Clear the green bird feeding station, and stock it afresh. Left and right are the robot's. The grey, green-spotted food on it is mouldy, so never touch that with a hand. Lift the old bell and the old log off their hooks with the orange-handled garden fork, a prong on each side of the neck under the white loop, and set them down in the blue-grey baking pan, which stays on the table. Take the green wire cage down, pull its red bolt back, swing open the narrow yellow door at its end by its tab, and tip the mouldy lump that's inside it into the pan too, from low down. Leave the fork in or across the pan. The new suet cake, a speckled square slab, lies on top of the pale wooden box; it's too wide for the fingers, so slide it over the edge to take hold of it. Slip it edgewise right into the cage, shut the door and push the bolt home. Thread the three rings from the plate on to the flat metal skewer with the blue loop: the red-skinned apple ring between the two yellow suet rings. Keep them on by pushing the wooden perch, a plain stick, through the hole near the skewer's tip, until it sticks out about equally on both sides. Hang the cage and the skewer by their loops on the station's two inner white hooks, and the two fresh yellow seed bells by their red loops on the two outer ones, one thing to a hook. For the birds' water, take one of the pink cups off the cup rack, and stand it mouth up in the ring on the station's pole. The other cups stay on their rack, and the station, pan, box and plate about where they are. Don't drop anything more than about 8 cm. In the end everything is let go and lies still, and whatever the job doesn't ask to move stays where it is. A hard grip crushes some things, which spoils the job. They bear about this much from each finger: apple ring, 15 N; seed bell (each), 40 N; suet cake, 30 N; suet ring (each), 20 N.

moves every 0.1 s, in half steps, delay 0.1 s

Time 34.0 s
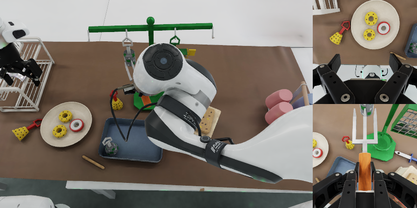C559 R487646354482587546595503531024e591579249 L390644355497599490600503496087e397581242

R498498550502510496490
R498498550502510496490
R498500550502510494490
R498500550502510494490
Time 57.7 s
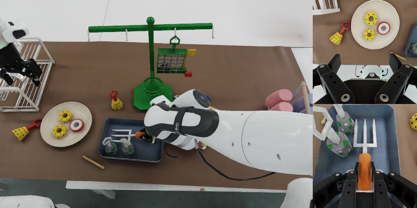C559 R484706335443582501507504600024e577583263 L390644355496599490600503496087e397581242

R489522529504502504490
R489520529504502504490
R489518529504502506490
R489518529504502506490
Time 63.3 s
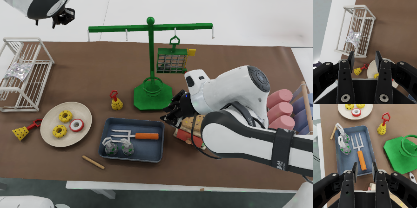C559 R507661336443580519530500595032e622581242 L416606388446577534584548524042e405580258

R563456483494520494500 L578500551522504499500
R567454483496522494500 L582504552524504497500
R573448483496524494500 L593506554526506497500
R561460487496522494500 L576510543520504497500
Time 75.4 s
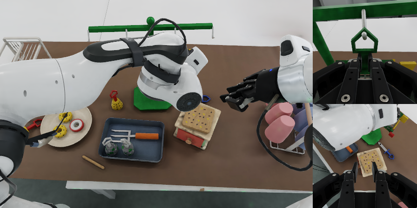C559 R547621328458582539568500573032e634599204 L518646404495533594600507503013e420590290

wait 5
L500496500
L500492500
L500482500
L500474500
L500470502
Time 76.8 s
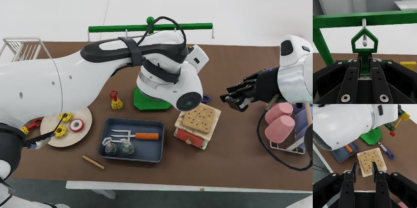C559 R547621328458582539568500573032e634599204 L518643404496531595600506502013e419589289

L500494504
L500494502
L500492500
L500488494
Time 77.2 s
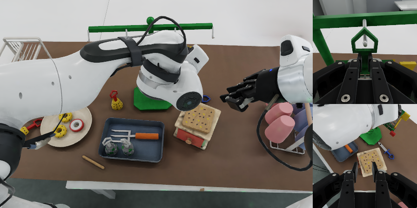C559 R547621328458582539568500573032e634599204 L518643404496531595600505503013e419589288

L501484488
L501484478
L503486468
L502488454
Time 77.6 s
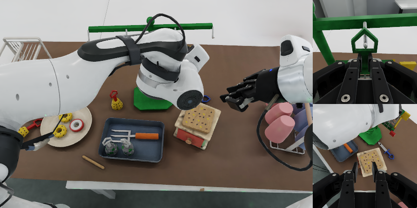C559 R547621328458582539568500573032e634599204 L518641403496533594600505503013e419588287

L497492440
L489490428500506504490
L480486421500512504490
R486506501 L466474417500524502490
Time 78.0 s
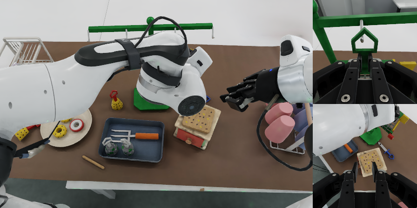C559 R547621328458582539568500573032e634599204 L520640396498534594600505500013e418586282

R470510503 L452462418500534500490
R444520507 L437456425502538500490
R420528512 L425452431502538502490
R418528512 L431460443502530502490
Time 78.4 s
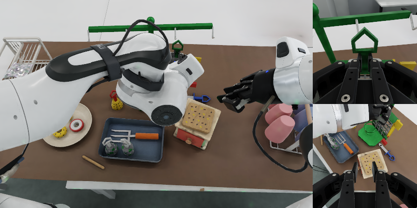C559 R544622329458581540568500573032e634598205 L518635385518535592598502480013e412582267

R411532516 L440466447502528502490
R407532518 L452470448502528502490
R403532518 L458472452502530502490
R399536519 L458468452504534502490
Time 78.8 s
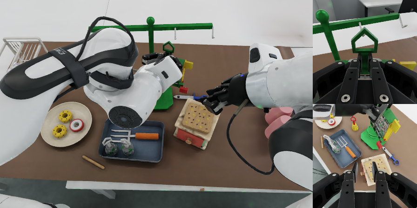C559 R533626330458581540568499573032e631594209 L511630377534535587593500464013e407580252

R401536518 L456466454504534502490
R409532520 L458468458502530500490
R431520517 L469476469502520500490
R441516517 L475478473502518500490
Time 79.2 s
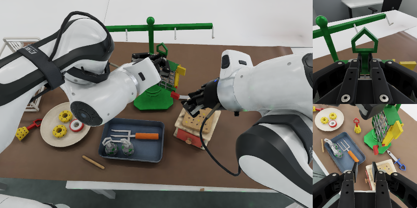C559 R521632332458581540568498573032e625589215 L506625371549535580585501447013e403580246

R451512516 L483480473502518500490
R453512514 L489478472502518498490
R457512514 L493474478502516496490
R458512512 L497474484504514496490
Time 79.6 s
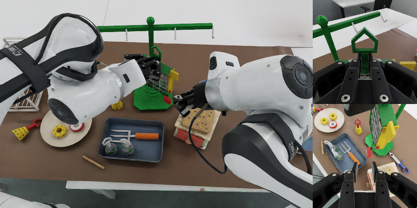C559 R517635334459582540568498573032e622586218 L502624366556536575580501440013e398580245

R462508510 L502476490504510498490
R466508512 L502478492504510498490
R468508511 L500478492504510498490
R470510511 L498478492504512498490
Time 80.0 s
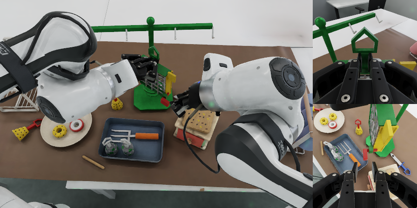C559 R514637335459582540568498573032e620585220 L500622364560536571576499436013e392580247

R472510511 L500478494504510498490
R474506509 L504480498504508500490
R476502507 L506484502
R478500505 L508486504
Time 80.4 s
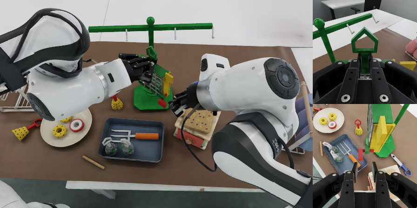C559 R513639336459582540568499573032e619584221 L499621362564536568573499432013e388580249

R478498503 L508488506
R478498503 L508490508
R482498505 L508490506
R488500507 L508494506
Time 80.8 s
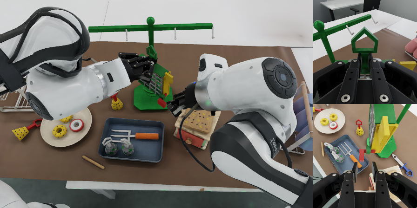C559 R512639335458582539568500573032e619584222 L499620362564535568573500431013e388580249

R494500506 L506498508
R500500504 L504502508
R504498502 L502506508
R508498500 L504506506
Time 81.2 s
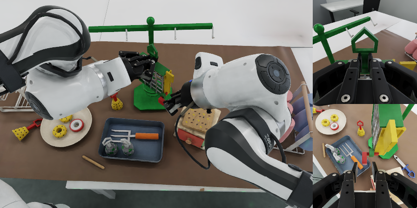C559 R509639336458582538568501573032e617583224 L500619362565534568573500431013e388580249

R508498500 L504506504
R508500498 L502504502
R506500496
R506500496
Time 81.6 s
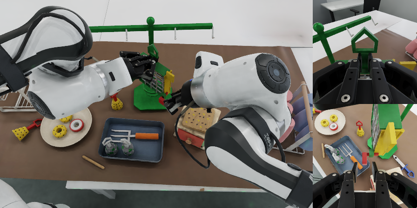C559 R510639337458582539569501573032e617583224 L500620363564534568573501431013e388580250

R506500494
R506500496
R506500496
R506500496
R502504498
R500510500
R494522506
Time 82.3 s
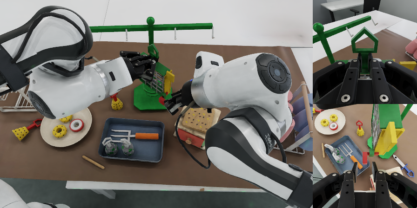C559 R510639336458582539569501573032e617583224 L500620363564534568573500431013e388580250

R488534511
R485542517
R479546523
R475546527
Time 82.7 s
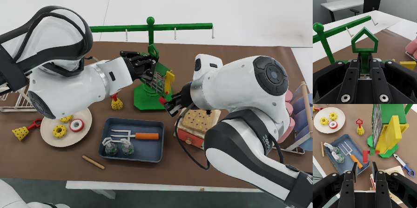C559 R510641336459583538569501573032e616583224 L500620363564534568573500431013e388580250

R475542527
R477534523
R479528521
R483520517
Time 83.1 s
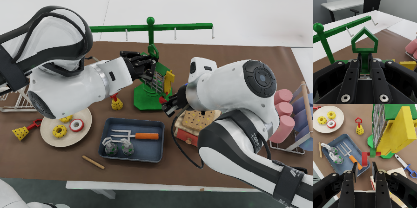C559 R508646338459583538569501573032e614582227 L500620363564534568573500431013e388580250

R485514513
R487510513
R488510511
R488510511502500502468
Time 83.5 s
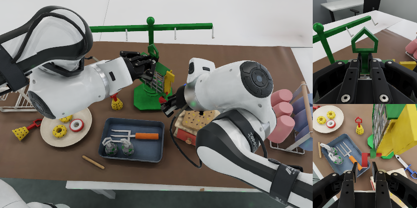C559 R508647339459583538569501573032e613581228 L500620363564534568573500431013e388580250

R488510511502500502468
R490510510502500500468
R492510508500500500484
R496508504500500500488
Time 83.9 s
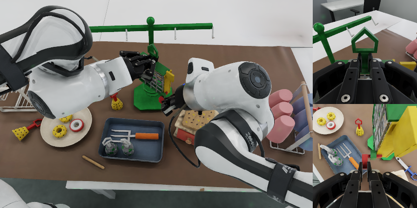C559 R507647340458582539569500573012e613581228 L500620363564534569573500432013e388580250

R498506502500500498488 L502498496
R500506502500500498488 L504498496
R500504500 L504498496
L504498496
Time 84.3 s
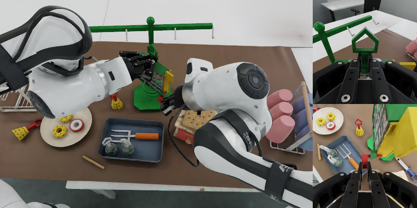C559 R506648340458582539569500573012e612581229 L500620363564535569573500432013e388580250

L504496496
L504496496
R498500498 L502496496
R498500496 L502496498
R494498492
R489498488
R487498485
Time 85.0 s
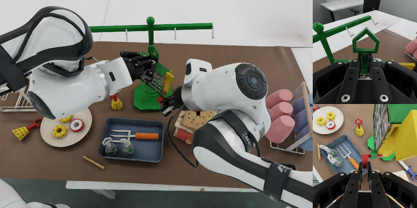C559 R506648340459582539569500573012e612581229 L500620363564534568573500431013e388580250

R485498483
R485498485
R487496485
R489496488
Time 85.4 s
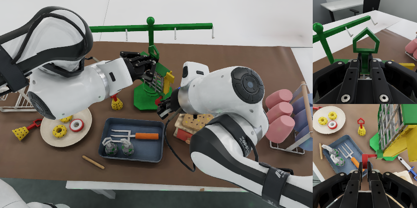C559 R504648338458582539568500573012e611581229 L500620363564534568573501431013e388580250

R494496490
R496496492
R496496492
R496496494500500500520 L498498504
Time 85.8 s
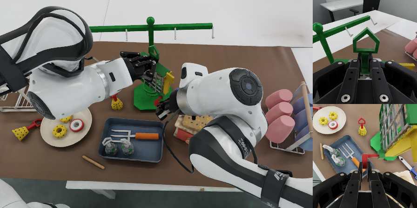C559 R503648337459582539569500573012e611581228 L500620363565535568572501431013e388580250

R496496494500500500520
R496496494500500500520 L498498504
R498496496500500500511 L498502504
R502492500 L498508504
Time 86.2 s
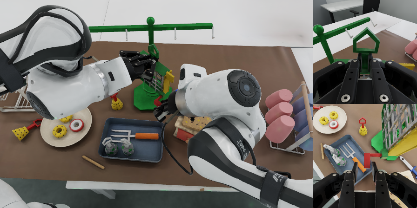C559 R502649336459583538569500573032e611581228 L500618362565534568572501431013e388580250

R504492502 L500514506
R504492502 L500514506
R504492502 L500514504
R504492502 L502514504
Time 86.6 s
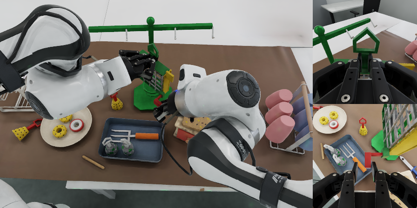C559 R502649336459583539569500573032e611581228 L500618362565533569573501431013e388580249

R504494500 L502514502
R502496498 L502512502
R506492494 L502506500
R510488492
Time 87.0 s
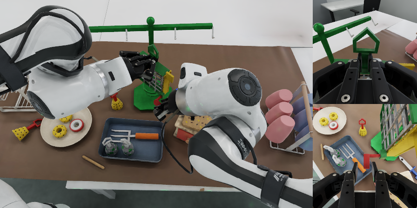C559 R502648337458582539569501573032e611581228 L500620363564534568573500431013e388580250

R518472489
R525460487
R532438495494500492500
R536420502489498486500
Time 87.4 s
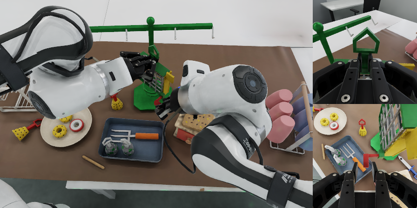C559 R504645336459583538569501572032e613581227 L500620363564535568573500431013e388580250

R535396520481498479500
R532380541477498473500
R524378555473498469500
R513384567471498469500
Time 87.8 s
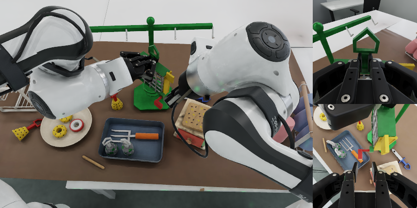C559 R512629336468590531570500572032e613581228 L500620363564535568573500431013e388580250

R497414566475496473500
R487440563479494479500
R480472547485494487500
R481490531492492492500
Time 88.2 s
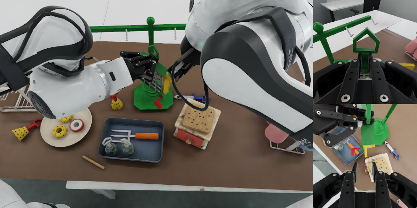C559 R515614342480596520571500570032e605578239 L500620363564535568573500431013e388580250

R485498517496492496500
R490500506498492498500
R494500502498492498500
R494502502500492498500
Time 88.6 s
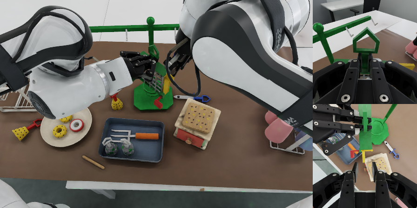C559 R514614345482597518571500571032e602578245 L500619363564534568573500431013e388580250

R492502504500494500500
R492504504
R492504504
R492502502
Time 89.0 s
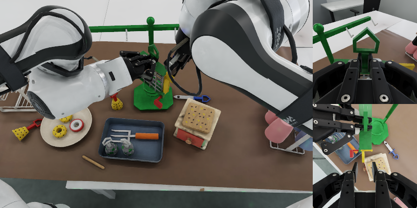C559 R514614345482597518569499572032e601578245 L500619363564534568573500431013e388580250

R494500500
R494498498
R496498496
R496498496
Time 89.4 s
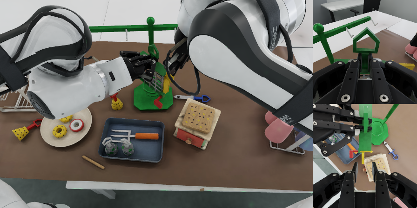C559 R513614346483597518569499573032e601578245 L500619363564534568573500431013e388580250

R498500496
hold
hold
hold
hold
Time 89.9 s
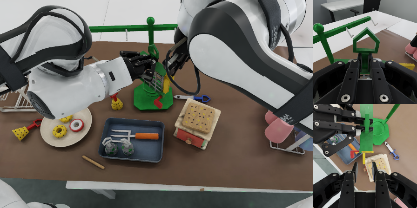C559 R513614345482597517569500573032e601578245 L500619363564534568573500431013e388580250

hold
R500506500
R500512500
R498524500504500504500
R496538502506500504500
R496548500506500504500
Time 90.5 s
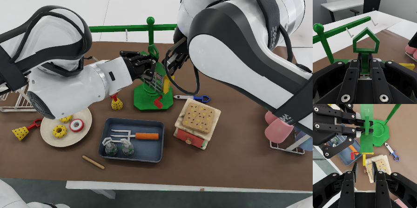C559 R512614346480596518569500572032e601578245 L500619363564534568573500431013e388580250

R500552494506500504500
R502548492506500504500
R504542490
R505532488
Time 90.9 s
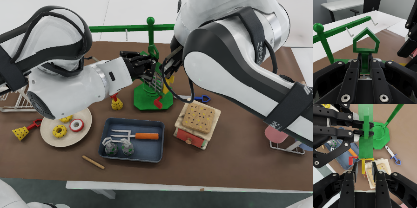C559 R510621348478595521569500572032e601578244 L500619363564534568573500431013e388580250

R505524488
R505514488
R505508488
R505506486
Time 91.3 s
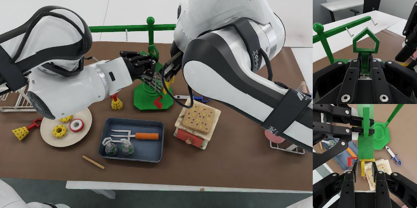C559 R510624348478595521569500572032e602578243 L500619363564534568573500431013e388580250

R505506486
R505506486502500500468
R505506488500500500468
R504504492500500500469
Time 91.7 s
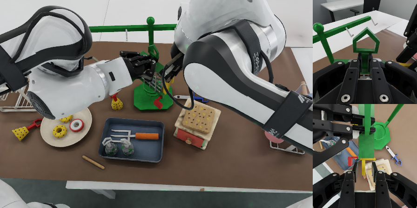C559 R510624347478595522569500572023e602578243 L500619363564534568573500431013e388580250

R502502496500500500485
R500500500500500500493
R500500500500500500493
R500500500500500500493
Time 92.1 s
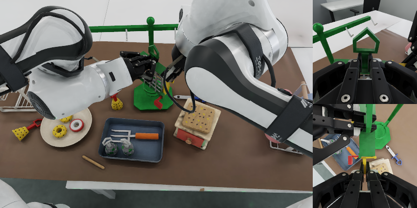C559 R511624347478595522569500572007e603578242 L500619363564534568573500431013e388580250

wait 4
R502500500500494500493
R502500500500488498493
R506500500500476498493
R508500500500466498493
R510500500500458498493
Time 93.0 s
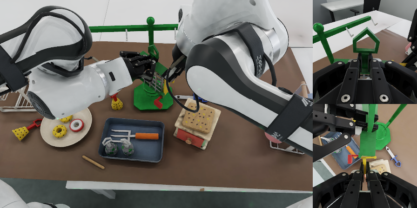C559 R511625347477595521564498577007e603578242 L500619363564534568573500431013e388580250

R514500497500454498493
R514500497500452498493
R514500497498450498493
R514500499498450496493
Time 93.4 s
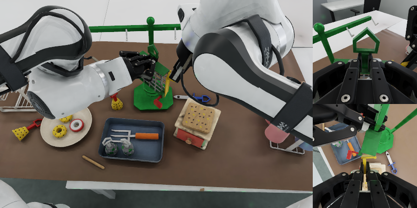C559 R512625347473595517544497590007e604578242 L500619363564534569573500432013e388580250

R514500499498450496493
R514500501498448494493
R512500503498448494493
R510498506496448492493
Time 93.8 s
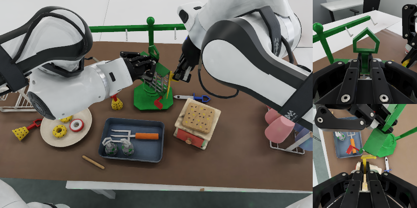C559 R515625347470595511520495598007e605578244 L500620362565534568573501431013e388580250

R508498510496448492493 L496500506
R507500512496448492493 L494500506
R505500514496448492493 L494500508
R505500514496448492493 L494500508
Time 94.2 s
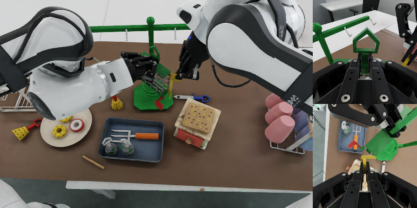C559 R516625348469595505494493600007e605578246 L501620362565535568572500431013e388580250

R505500514496448492493 L494500506
R507500514496448490493 L496500506
R507500512496448490493 L498500504
R507500512496446490493
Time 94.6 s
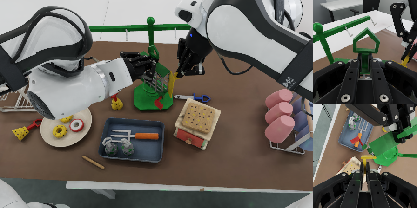C559 R517625350469595499469491595007e603578251 L500620362565534568573500431013e388580250

R507500512496446490493
R507500512496446490493
R507500512494448490493
R505500512494448490493
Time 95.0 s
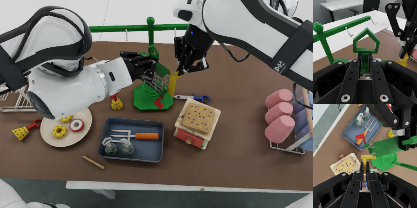C559 R518624351472596493445490583007e599578256 L500620363565534568573500431013e388580250

R505500514496446490493
R503500514496446490493
R503500514496446490493
R503500512495446488493
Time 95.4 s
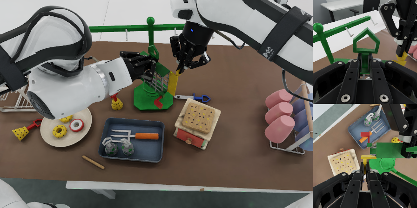C559 R518624353476596487425490566007e596579261 L500620363564534568573500431013e388580250

R501500512495448488493
R501500512497448488493
R501500512497446488493
R501500512499446486493
